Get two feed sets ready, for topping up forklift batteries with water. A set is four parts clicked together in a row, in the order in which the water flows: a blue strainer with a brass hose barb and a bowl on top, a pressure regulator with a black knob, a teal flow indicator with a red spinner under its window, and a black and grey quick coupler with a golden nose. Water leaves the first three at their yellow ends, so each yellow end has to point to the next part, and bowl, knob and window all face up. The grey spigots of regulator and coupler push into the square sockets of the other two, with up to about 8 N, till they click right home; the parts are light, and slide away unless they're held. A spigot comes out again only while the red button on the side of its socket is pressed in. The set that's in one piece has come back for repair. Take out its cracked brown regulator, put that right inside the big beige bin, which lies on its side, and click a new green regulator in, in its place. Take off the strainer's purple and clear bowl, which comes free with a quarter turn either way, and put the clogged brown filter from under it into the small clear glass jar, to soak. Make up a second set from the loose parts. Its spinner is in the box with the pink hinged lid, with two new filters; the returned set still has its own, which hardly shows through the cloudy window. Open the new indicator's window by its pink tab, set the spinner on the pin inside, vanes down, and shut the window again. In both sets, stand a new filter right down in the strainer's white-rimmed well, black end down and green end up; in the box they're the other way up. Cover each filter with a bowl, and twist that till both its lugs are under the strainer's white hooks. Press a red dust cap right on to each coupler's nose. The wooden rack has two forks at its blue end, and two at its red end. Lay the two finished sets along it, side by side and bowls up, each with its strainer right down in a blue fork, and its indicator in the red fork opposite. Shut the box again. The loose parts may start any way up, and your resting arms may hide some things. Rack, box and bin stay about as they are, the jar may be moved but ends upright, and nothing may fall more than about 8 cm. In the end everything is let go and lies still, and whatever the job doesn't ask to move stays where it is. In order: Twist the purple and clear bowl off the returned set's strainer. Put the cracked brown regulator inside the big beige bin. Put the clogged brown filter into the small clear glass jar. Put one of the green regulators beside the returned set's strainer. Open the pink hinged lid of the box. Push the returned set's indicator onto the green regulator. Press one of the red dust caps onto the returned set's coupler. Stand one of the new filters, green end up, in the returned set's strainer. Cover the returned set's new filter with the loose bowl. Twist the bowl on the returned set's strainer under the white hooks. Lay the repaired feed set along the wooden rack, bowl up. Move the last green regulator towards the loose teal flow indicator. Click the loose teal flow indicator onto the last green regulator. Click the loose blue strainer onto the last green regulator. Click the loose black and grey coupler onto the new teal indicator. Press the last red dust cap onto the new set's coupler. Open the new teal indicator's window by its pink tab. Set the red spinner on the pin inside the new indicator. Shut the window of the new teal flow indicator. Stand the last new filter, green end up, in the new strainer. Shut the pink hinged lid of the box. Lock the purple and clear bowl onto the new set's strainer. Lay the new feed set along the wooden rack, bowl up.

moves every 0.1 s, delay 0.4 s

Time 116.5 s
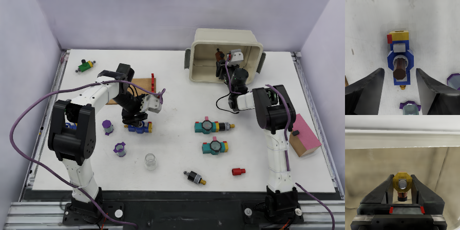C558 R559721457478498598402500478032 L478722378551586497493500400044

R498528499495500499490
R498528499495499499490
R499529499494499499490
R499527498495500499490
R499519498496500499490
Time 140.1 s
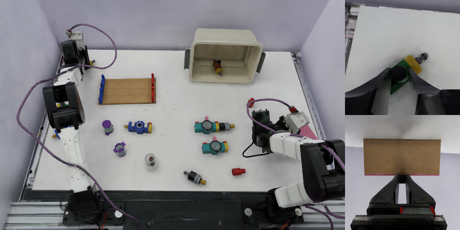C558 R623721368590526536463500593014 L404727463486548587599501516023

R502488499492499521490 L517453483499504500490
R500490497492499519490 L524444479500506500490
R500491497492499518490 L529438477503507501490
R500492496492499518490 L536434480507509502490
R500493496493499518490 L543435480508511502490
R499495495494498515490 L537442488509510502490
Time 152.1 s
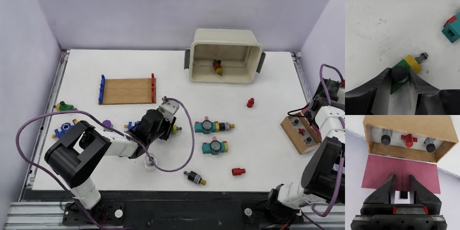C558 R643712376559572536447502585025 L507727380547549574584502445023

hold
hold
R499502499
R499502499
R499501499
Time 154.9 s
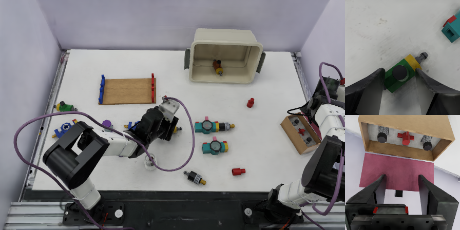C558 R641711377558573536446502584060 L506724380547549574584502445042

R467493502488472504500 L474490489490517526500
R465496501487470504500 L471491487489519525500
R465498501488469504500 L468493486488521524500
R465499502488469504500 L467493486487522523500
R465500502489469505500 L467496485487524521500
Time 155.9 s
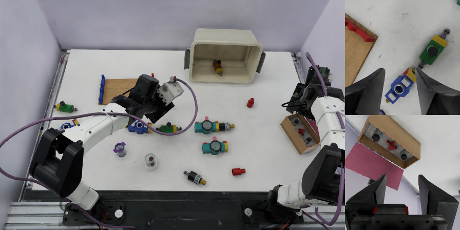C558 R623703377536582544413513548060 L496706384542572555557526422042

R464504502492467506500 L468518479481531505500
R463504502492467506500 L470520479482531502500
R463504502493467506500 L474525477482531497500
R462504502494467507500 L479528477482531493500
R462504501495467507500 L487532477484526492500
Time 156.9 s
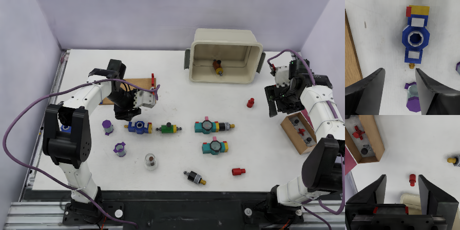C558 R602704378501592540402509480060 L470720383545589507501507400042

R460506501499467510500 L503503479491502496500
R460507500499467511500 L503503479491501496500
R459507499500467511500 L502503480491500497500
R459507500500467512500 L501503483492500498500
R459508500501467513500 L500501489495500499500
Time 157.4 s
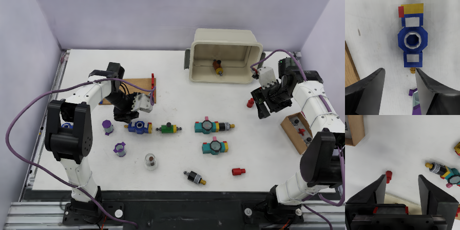C558 R591706379483593533415503448060 L470723382548588502491507401042

R458508500502467514500 L500500495
R459509499503468514500
R458509498503468515500
R458511499504468516500
R459513499504468517500
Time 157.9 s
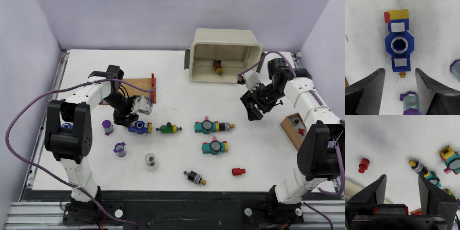C558 R581710379466591524438497422060 L471724377551586496490501400042

R460515499505469518500
R460515499507469519500
R463517499507471519500
R466518497507473519500
R471516495505477517500
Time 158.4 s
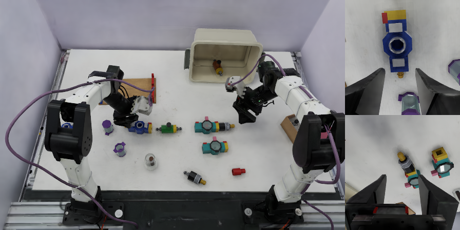C558 R572715379451586511467493406060 L471724377551586495490500400042

R476515494503483515500
R479511494502488513500
R482510493501491512500
R483510492500493510500
R484510492500494510500
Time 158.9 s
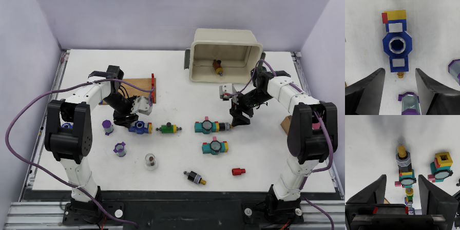C558 R565722381439579500496497400060 L471724377551586495490500400042

R485510492499494509500
R485510492499494509500
R485507493498495509500
R486505492498496509500
R486502491498497509500
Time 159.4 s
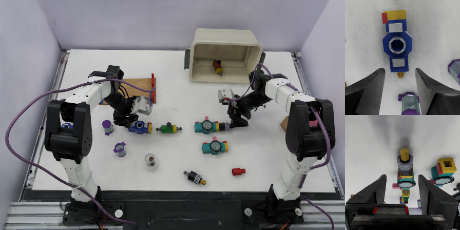C558 R563727381435576498503500400060 L471724377551586495490500400042

R486500491498497508500
R487500490497497508500
R487499491497497508500
R488500491497498507500
R490500493498498506500
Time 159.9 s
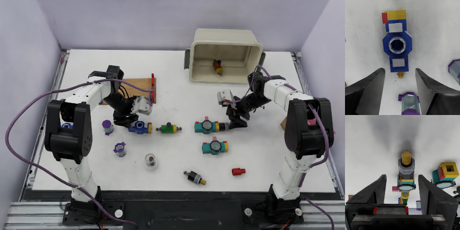C558 R563729381435576497505501400060 L471724377551586495490500400042

R493500495498499504500
R497499499
hold
hold
R501499502
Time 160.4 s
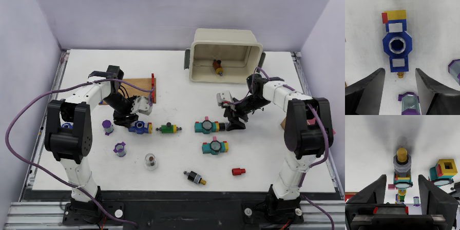C558 R560729379431572494507499400060 L471724377551586495490500400042

R501499502
R501499502
R501499502
R501499502
R501499502
R501499502
R501499502
R501499502
R501499502
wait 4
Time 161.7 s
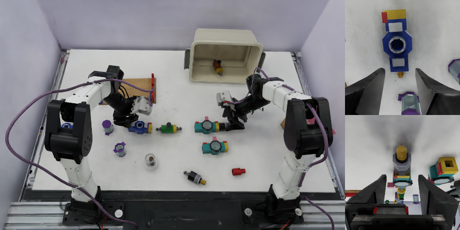C558 R559729379429570494508499400060 L470724377551586495490500400042

L500500500500500500516
L500500500500500500516
L500500500500500500511
hold
hold
hold
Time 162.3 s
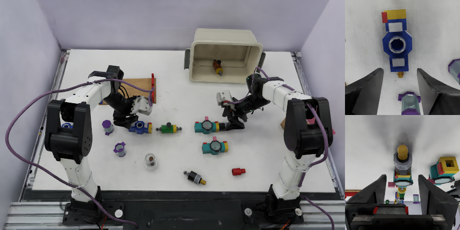C558 R559728379429570494508500400060 L470724377551586495490500400057

R501508500 L499509501
R501514500 L499517502500499500500
R501518499 L498522502
R501518497 L498519501
R501517495 L498515503
R501515496 L499512504
R501514496 L499512504
R501515496 L498513502
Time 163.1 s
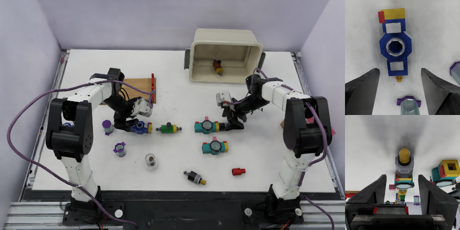C558 R559731380429571494508500400060 L470728377551586493490498401058

R501514495 L498512502
R501514495 L498511501
R501513495 L499510502
R501511495 L499508501
R501508495 L499505501
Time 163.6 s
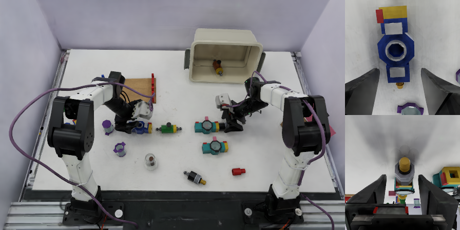C558 R559734380429571495508500400060 L470733377551586494490499400058

R502507494 L499503501
R501506494 L499502500
R501506494 L499502500
R501505494 L499502500
R501503497 L499502500
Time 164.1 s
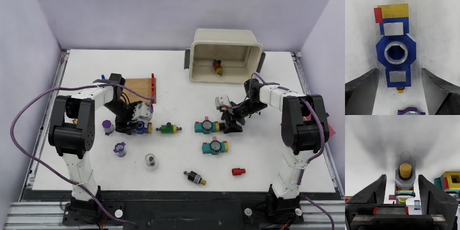C558 R559736380429571495508500400060 L470735377551586495490499400058

R501502499 L499501500
hold
hold
hold
hold
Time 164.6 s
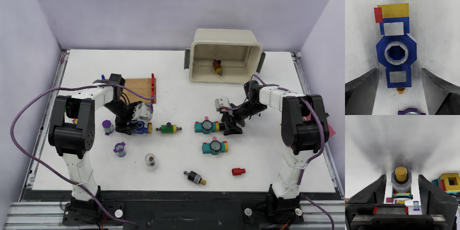C558 R559738379430571494508499400060 L470735378551586495490500400058

hold
R500499500501499500460 L500500499500499500460
R500499500501499500460 L499500499500499500460
R500499500501499500460 L500500500500499500460
R500499500501500500470 L500499500500500500471
R500499500500500500470 L500499500500500500471
R500499500500500500470 L500499500500500500471
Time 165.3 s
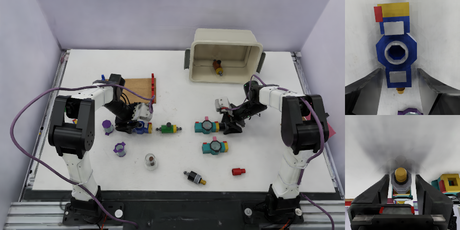C558 R559738379430571493508499400040 L470736377551586495491500400038

R494499499 L503499498500496500490
R487499499 L507498495501493500490
R482499499501502500490 L510498493501490500490
R476498498 L512497491501489500490
R481498497 L511497493500493500490
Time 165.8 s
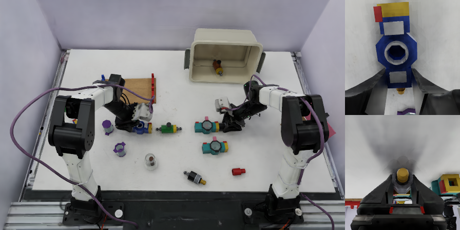C558 R559738379430571494508499400032 L470736377551586495491499400030

R483498498 L510497494500497500490
R486498498499503500490 L509497496
R485498497 L507497497
R487498497 L507497498
R487498496 L507497498
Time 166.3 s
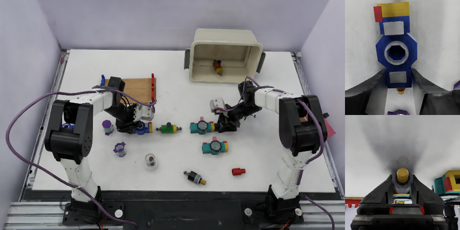C558 R554738379429570494508500400032 L471736376551586502504500400030

R488498496 L506497498
R487497496 L504497498
R486497496499502499490 L502497499
R488497496 L501497500
R491497496 L501497500
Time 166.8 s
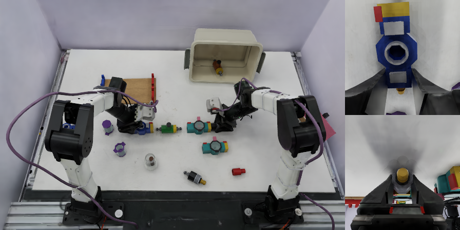C558 R551738379429570496506500400032 L472736376551586502505500400030

R495497496 L500497500
R496497497 L500497500
R497498497 L500497500
R497497497 L500497500
R497497497 L500497501
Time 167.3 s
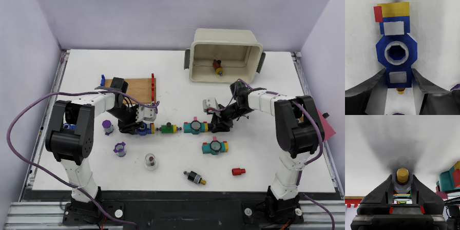C558 R548738378429570496506500400032 L473736375551586502504500400030

R498498497 L500498502
R499498498 L501499502
R500498500 L501499502
R501498501 L500499502
R501498501 L500499502
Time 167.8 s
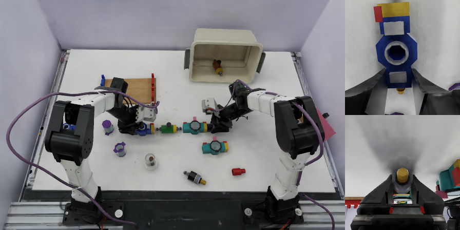C558 R547738378430571496505500400032 L473735375551586502504500400030

R500498501 L501499502
R500498501 L501499502
R500498501 L501499502
R500498501 L500499502
R500498501 L501499502
R500498501 L501499502
R500498501 L500499502
R500498502 L500499502
R500498502 L500499502
R500498502
R500498502
R500498502
R500498501
hold
R499499500 L501499500
R499499498500499499490 L501499499500501500490
R498500498 L503499499
R497500499 L504499499
R496500500 L505499499
R495500500 L506499499
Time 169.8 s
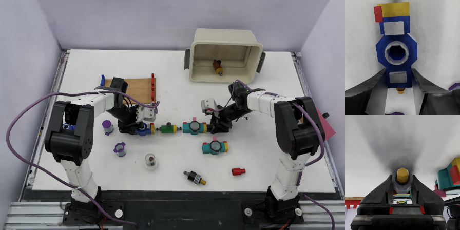C558 R547738377430571496504499400032 L473735375551586502504500400030

R494500500 L507499500
R493500500 L507499500
R489500500 L511499501
R486500501 L514499502
R484499502 L517499502
R483499504 L518499503
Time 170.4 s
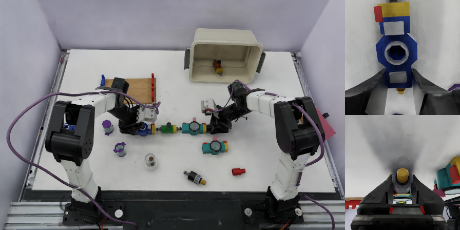C558 R546738376430572495505499400032 L474735374551586501502500400030

R483499505 L517500503
R482499506 L516500504
R479499506502500502490 L518501505
R476499506503499502490 L522500506
R474499505503499503490 L524501506
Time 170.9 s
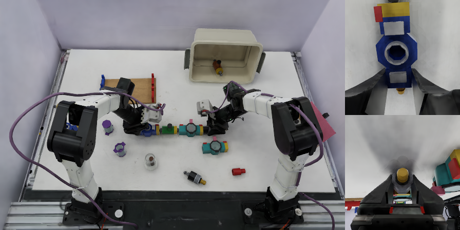C558 R543738375431573494506497400032 L478735374551586500501500400030

R474500506503500503490 L523501506
R476499506503499504490 L522501507501499496490
R476499506503498504490 L522501507501500496490
R477499506504497505490 L523501506501501495490
R477499505504497505490 L523501506501502494490
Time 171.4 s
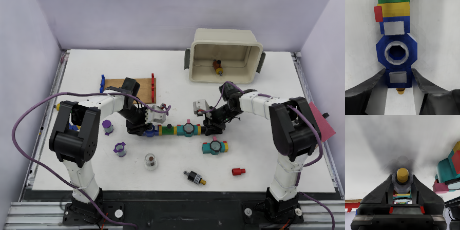C558 R541738375433574495503496400032 L480735374548588501503499400030

R484499505504496505490 L517501505501502494490
R489499505504496505490 L511501505501502494490
R493499505504496505490 L507501505501502494490
R496499505504496505490 L504501505501502494490
R498500505503497505490 L502501504500502494490
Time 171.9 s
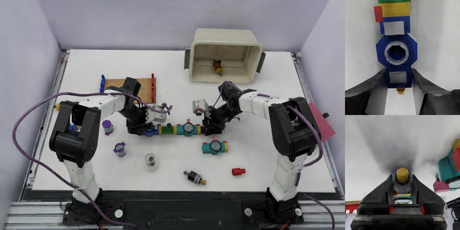C558 R540738375434575496501495400032 L480735374546589502505499400030

R501500504503497505490 L501502503500502494490
R502500503502498505490 L498502503500501495490
R502500502501498505490 L497503502500501496490
R503501501501499504490 L496503501
R505502501 L493504500
R505503500 L493504500
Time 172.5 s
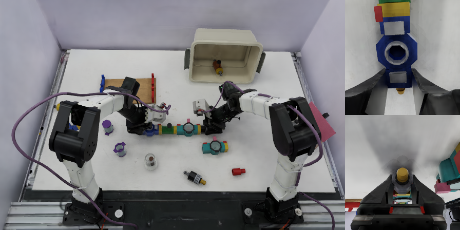C558 R541738376433574496504498400032 L480734374548588501503500400030

R505503500 L493505499
R505504500 L493505499
R505504500 L493505499
R505504500 L493505499
R505504500 L493505499
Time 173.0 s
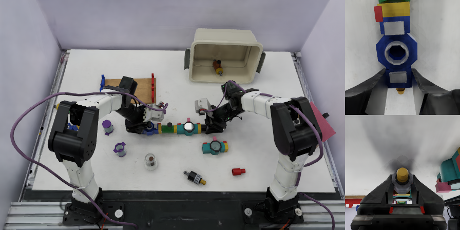C558 R541737376431572495506499400032 L480734375551586501501501400030

R505503500 L494505498
R505503501 L494506498498498502490
R505503501 L494506498498498502490
R504503501 L494506497498498503490
R504503500 L494506497498499503490
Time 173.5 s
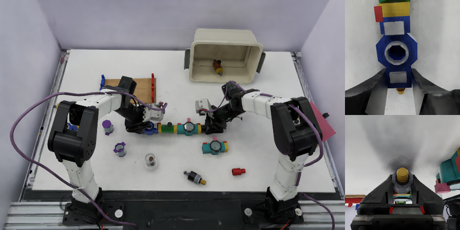C558 R541737376430571495506499400032 L480734375552585501501501400030

R505503500 L494505497498499503490
R504503500 L494505497498499503490
R504502500 L495505497498499503490
R504502500499500498523 L495505497498499503490
R504502500499500498523 L494505497498499503490
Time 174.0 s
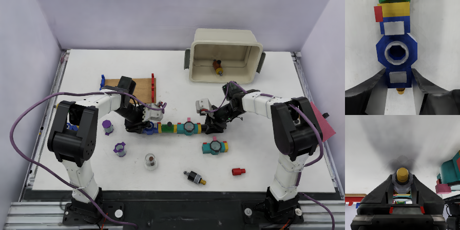C558 R541737376429570495506500400032 L480734375553585502501501400030

R504502501499501498521 L495505497498499503490
R497500499 L502502497
R491499497 L509500497
R490498497500497502500 L509499497
R490498497500498502500 L507499498
R493481497 L507499499
R496464498 L507498499
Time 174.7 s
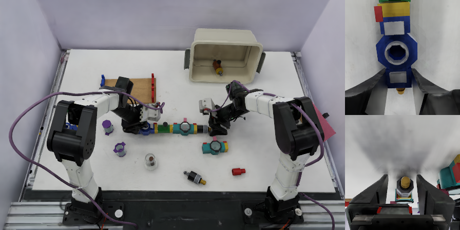C558 R545738377432573497503499400053 L476735375549587502504500400030

R505447488500499502500 L506498500
R511437477501498502500 L504498500
R518449463499497502500 L504498501
R522466456497496502500 L503498501
R524482454495497501500 L503498501
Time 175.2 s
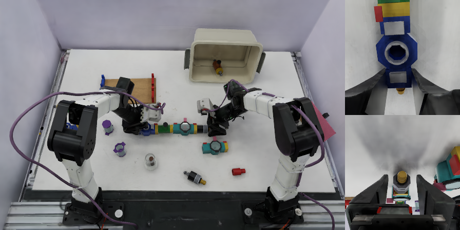C558 R543732376432573496505500400053 L477735375549587501503500400030

R526496450493497501500 L503498501
R525499450494497501500 L503498501
R524499451496496502500 L502498501
R516499465497497502500 L501499501
R515503466497497503500 L501499502
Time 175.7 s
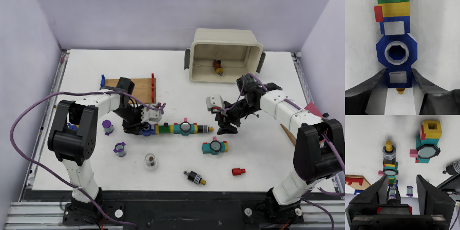C558 R549716366431572497508504400053 L477735375549587501503500400030

R515508464496497503500 L501499502
R520512457495497502500 L501499502
R515508465496498502500 L500499502
R513511467497497503500 L500498502
R512517469496497503500 L500499502
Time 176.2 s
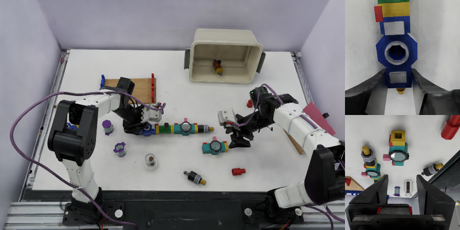C558 R558714352432573495511503401053 L477735375550586501503499400030

R513522467495497503500 L500499502
R511519470496497503500 L500499502
R506511479497498503500 L500499502
R502511485498498503500
R500513489497499503500
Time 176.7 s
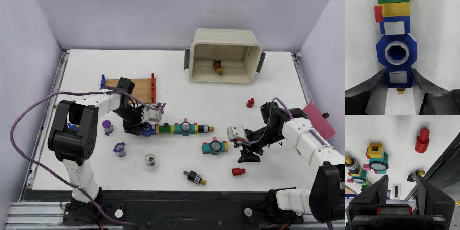C558 R565719340432573492513502401053 L477735375550586501503499400030

R501516490497500503500
R501515494498501503500
R500513497499501503500
R499512498499500503500
R499512498499500503500
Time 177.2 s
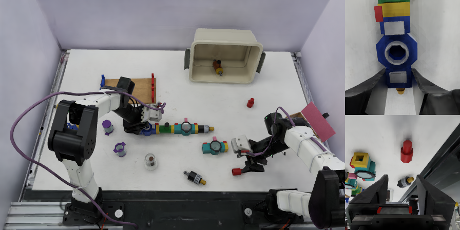C558 R568724333432573489517500401053 L478735375550586501503500400030

R500513498498501503500
R500511497498501503500
R499509498497501503500
R498506498498501503500
R498505498497501503500
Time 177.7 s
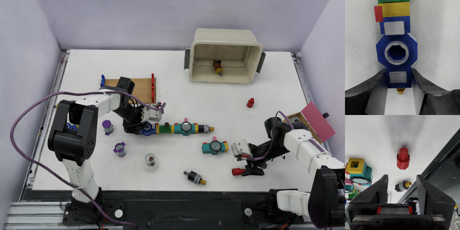C558 R569727332432573489517501401053 L478735375550586501503500400030

R498504498497501503500
R498504497497501503500
R498503497497501502500
R498502498
hold
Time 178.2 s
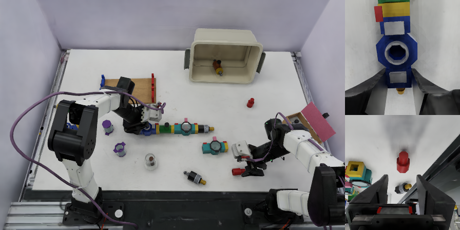C558 R569729332432572489517501402053 L478735375550586501503500400030

hold
R500507500
R500512499
R501515500
R501512501
